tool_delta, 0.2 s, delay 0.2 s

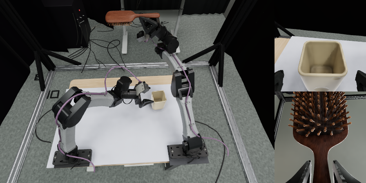R 14 399 647, -75 -66 -1, 2 -1 -100, 26. L 62 756 446, 93 33 14, 15 -2 -99, 90. Camera 887, -1 85 53, 100 1 0

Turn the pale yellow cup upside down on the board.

R499501500501500500474 L499500501499500500500
